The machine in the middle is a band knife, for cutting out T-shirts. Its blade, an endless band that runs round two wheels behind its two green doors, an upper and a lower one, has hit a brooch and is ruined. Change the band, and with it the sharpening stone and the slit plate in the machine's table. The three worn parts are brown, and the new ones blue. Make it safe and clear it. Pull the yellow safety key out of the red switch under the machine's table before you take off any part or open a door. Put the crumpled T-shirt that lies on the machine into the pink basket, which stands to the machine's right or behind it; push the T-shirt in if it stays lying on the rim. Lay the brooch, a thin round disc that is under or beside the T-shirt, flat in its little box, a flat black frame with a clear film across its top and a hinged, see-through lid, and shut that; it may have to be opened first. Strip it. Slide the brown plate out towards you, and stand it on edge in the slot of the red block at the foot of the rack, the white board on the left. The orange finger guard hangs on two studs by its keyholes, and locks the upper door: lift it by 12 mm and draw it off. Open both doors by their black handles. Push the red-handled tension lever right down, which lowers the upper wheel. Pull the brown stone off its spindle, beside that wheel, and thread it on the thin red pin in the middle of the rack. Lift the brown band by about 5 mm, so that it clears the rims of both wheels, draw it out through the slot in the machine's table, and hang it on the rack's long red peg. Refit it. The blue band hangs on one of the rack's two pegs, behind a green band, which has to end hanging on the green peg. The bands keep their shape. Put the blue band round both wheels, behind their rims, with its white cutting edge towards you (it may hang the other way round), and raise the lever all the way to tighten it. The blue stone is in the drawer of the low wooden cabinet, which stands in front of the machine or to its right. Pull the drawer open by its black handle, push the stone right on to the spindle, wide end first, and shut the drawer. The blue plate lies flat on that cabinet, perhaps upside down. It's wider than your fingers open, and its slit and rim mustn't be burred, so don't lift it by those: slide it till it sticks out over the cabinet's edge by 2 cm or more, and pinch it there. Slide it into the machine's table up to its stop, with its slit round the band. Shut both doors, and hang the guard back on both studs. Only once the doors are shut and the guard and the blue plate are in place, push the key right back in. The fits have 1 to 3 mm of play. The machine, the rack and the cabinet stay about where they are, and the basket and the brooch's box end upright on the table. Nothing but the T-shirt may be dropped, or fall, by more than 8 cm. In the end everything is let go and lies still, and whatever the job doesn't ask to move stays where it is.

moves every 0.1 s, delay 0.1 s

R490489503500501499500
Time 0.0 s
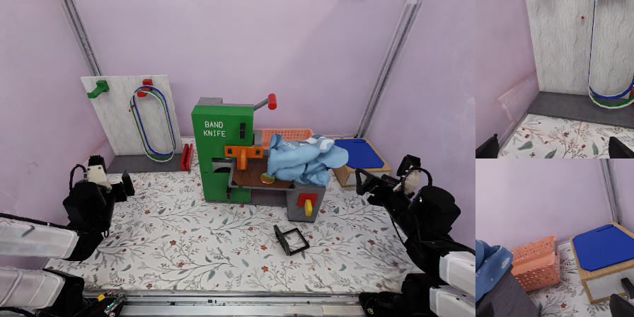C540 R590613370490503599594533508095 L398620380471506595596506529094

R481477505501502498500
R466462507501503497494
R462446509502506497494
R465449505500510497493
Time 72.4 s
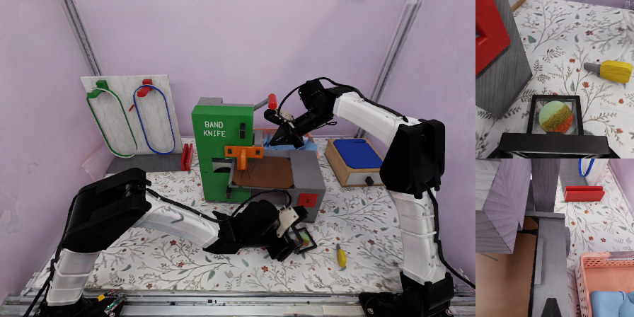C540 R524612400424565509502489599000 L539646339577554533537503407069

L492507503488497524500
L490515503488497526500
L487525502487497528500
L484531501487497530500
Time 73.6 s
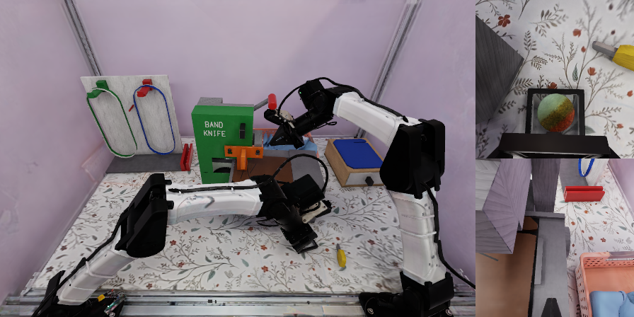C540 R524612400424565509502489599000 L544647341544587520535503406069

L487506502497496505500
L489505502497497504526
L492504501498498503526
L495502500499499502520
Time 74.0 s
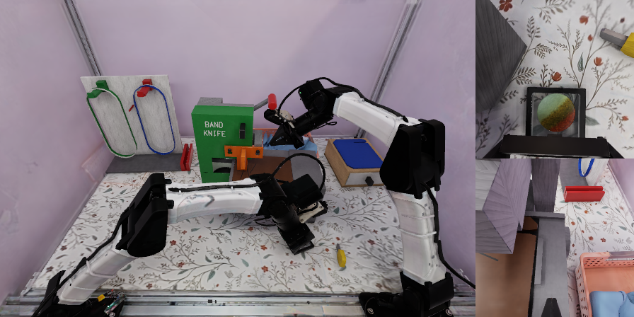C540 R524612400424565509502489599000 L541648341541589519537503407074

L498501499
hold
L502499499
L502499499
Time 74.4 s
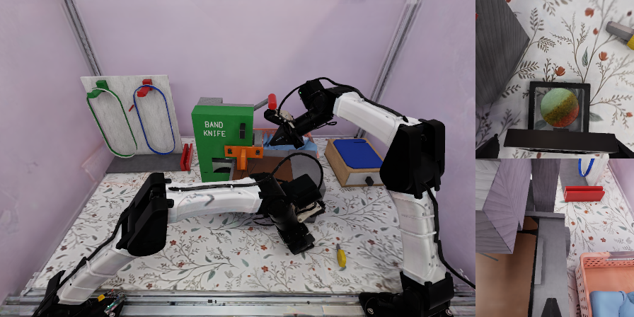C540 R524612400424565509502489599000 L539649342538591518538502408093

L502494499502501496500
L502488498503501493500
L503481498505501490500
L505464498506501486500
L513446500508501481500
L516438503509501478500
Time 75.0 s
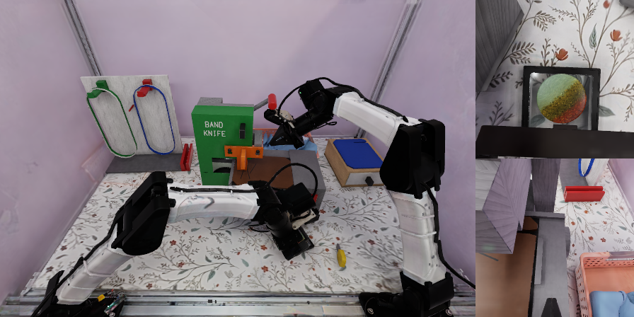C540 R524612400424565509502489599000 L536654340538591518538502408093

L515447503508501482500
L511462503506500487500
L509474501505500491500
L505480501504500494500
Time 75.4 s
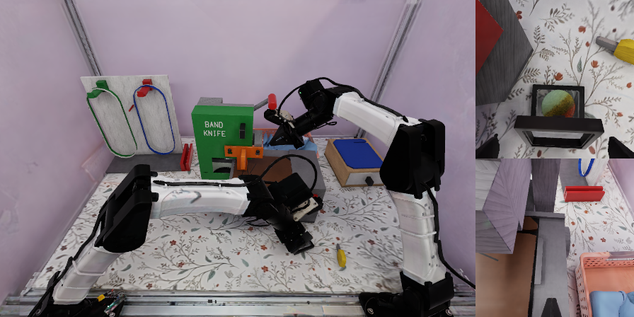C540 R524612400424565509502489599000 L539645341549585521538501408093

L503481500503500495500
L504479500503501495500
L503480500503501495500
L503482500503501496500
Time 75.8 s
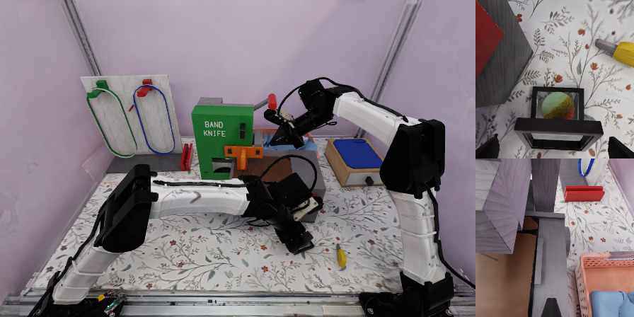C540 R524612400424565509502489599000 L540644341550584522538501408093

L502487500502500497500
L502496499
L500504499
L500507498
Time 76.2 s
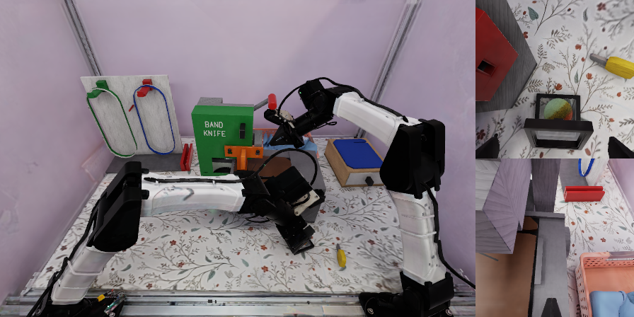C540 R524612400424565509502489599000 L541638342554581524539501408093

L500506498
L499506498
L499506499
L499506500
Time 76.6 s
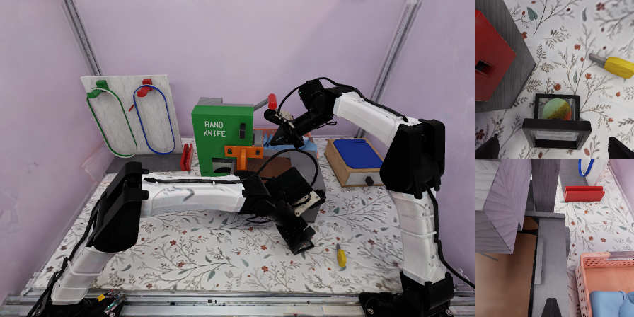C540 R524612400424565509502489599000 L541638341554581524539502408093

L499506500
L499506500
L499506500
L499506500500502501460
L499506501500503500460
L499506501500503500460
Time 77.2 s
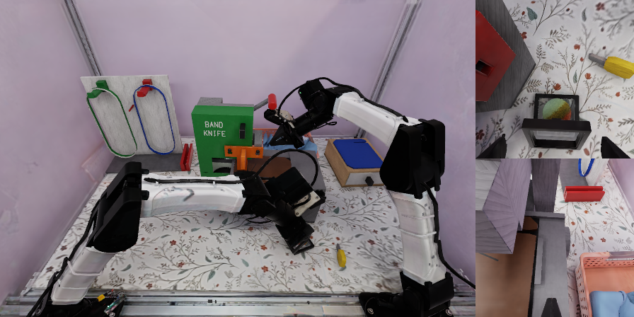C540 R524612400424565509502489599000 L541638341554581524539502408081

L500504501500503499465
L504506503501502498471
L506512503500502498486
L510515504
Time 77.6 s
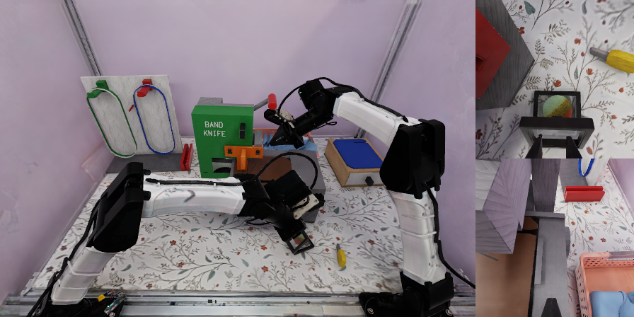C540 R524612400424565509502489599000 L540641341553581524537503407022

L514519506
L517523507
L520521507
L520515507
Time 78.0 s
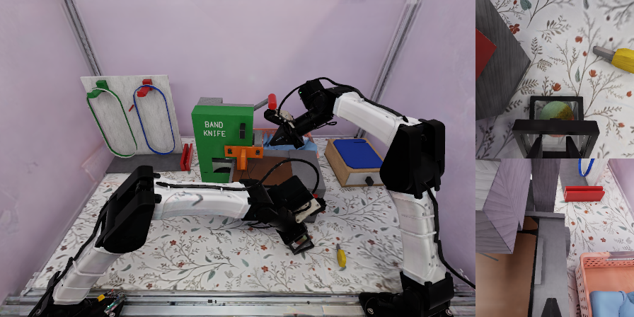C540 R524612400424565509502489599000 L543647342553582523536503407021

L519512507500501497500
L517512506500501497500
L515514506500501497500
L513514505
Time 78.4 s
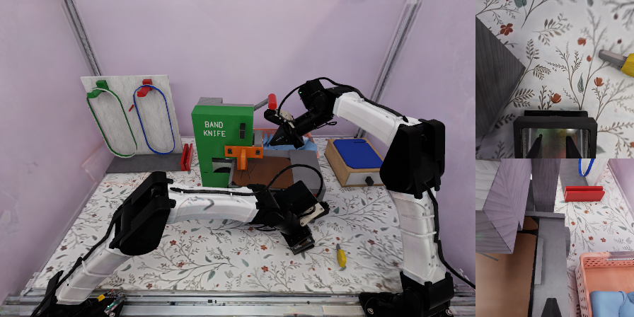C540 R524612400424565509502489599000 L546652343553582523536503407021

L511513504
L510512504
L508517503
L505517503
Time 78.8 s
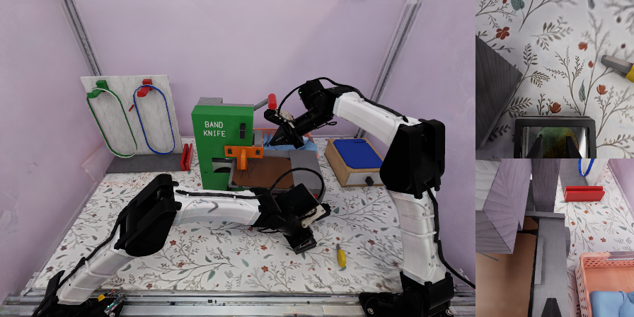C540 R524612400424565509502489599000 L549654344555580524536503407021

L503517502
L500517501
L499517501498500503500
L498507500498500503500
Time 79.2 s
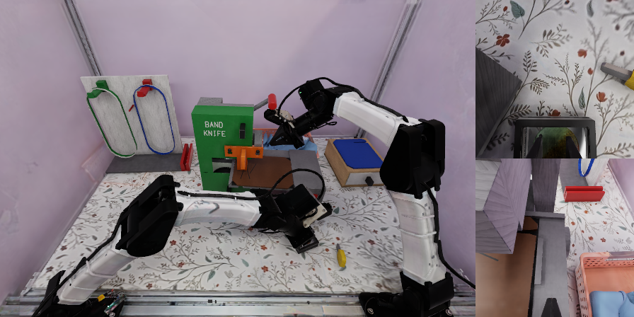C540 R524612400424565509502489599000 L550654344557579524536503407021

L498498501498500503500
L496489500498500503500
L496479499498500503500
L498471500
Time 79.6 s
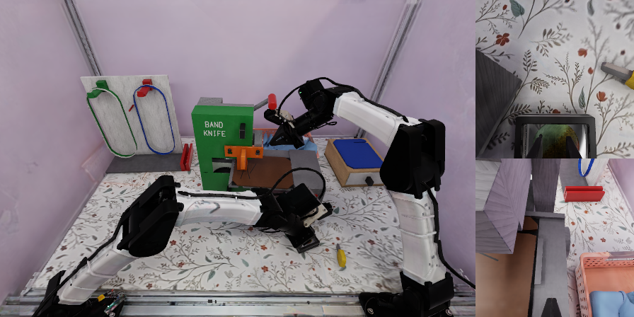C540 R524612400424565509502489599000 L550653344555580524536503407021

L499463500
L499471500
L497480500
L497487500
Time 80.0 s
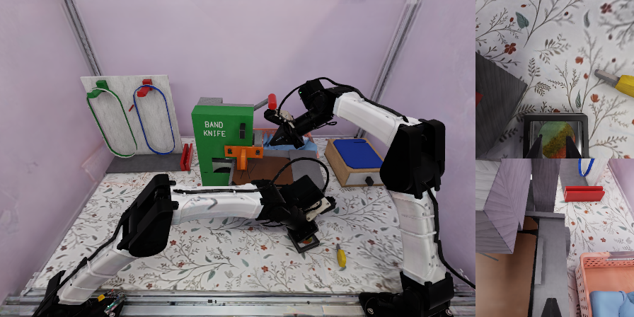C540 R524612399424565509502489599000 L550647344554580524536503407021

L498487500
L500485501
L501484501
L502484501
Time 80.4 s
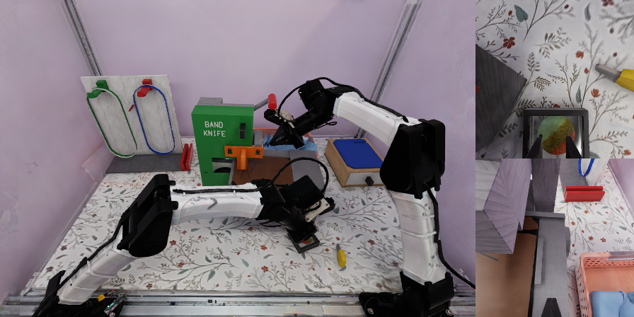C540 R524612399424565509502489599000 L549648344553582523536503407021

L502485502
L501487502
L500491502
L500491502
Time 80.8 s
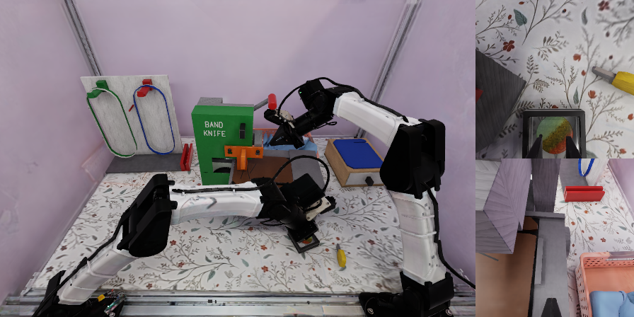C540 R524612399424565509502489599000 L550646344554581522535502406021

L500491502
L500491502
L500492502
L500494501
hold
L500503500
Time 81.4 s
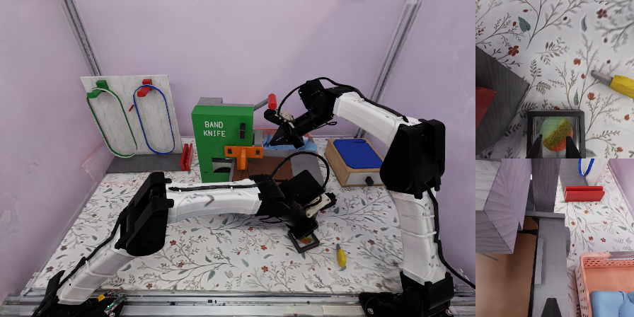C540 R524612399424565509502489599000 L550643344555580523536502407021

L500505500
L500504499
L500504500
L500504500
L500504500
L500504499
L500504500
L500504500
R499507498501499500500 L500504497503503500510
R498514497502499499500 L499503493506505499510
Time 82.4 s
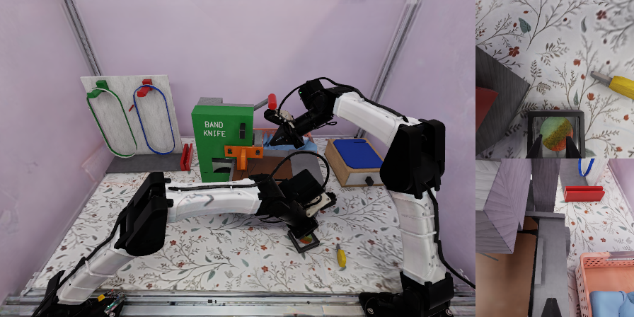C540 R524612399424565509502489599000 L550643344555580523536502407023

R498518497503498499500 L494504490512509497513
R498516501505499500500 L490500488518512494507
R496512504506499500500 L488488489523514489509
R496509505506499501500 L491477489526515485505
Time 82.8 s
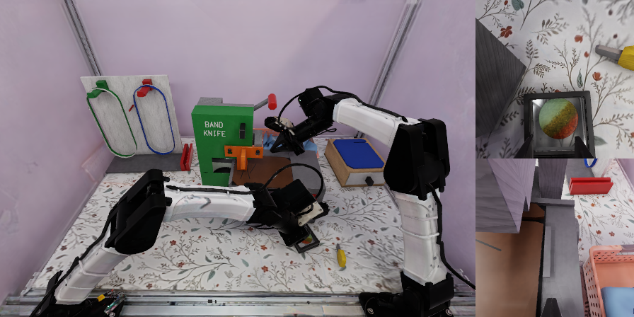C540 R525617397425566507502491600000 L545650343553581523531506405036

R496506506506499501500 L490472490528515483508
R496507505505499501500 L487472491529515483506
R496505504504499500500 L480475493529514484508
R496505503 L475475494530513485505
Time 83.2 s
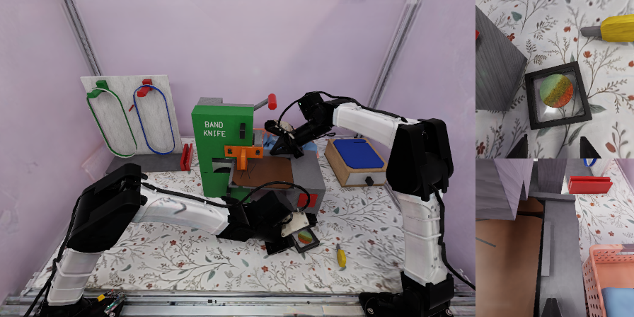C540 R525620398425565508502489599000 L536649340563571530519523405046

R497505503 L472473495530512485508
R497505503 L469471497531511485506
R497505502 L483472499524508487500
R496505497 L481471500524507488505
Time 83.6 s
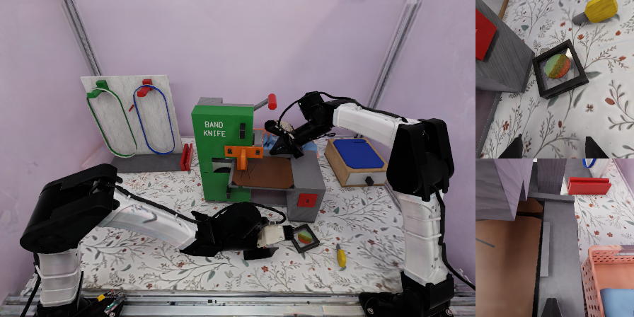C540 R525620398424565509501488599000 L524647337573558536510543411055

R496505491 L478471500525507489505
R496505485 L465475498528507491509
R496506480 L462474500530506492506
R496506479 L467469505531505492510
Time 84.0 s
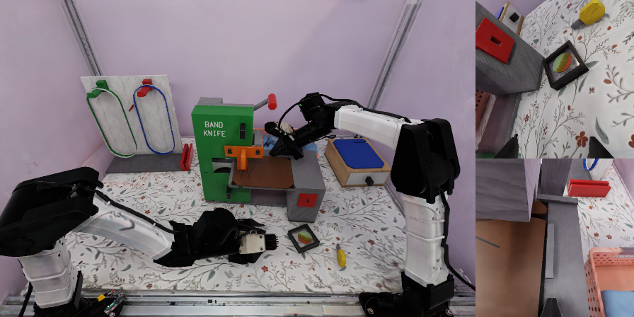C540 R524620396424564511501484599000 L514642335580544540506562422063

R497506479497501499500 L469467508532504493507
R497507479496501499500 L474467509532502495511
R497507478495502499500 L477468510533501497507
R497507478495502499500 L483470512532499499507
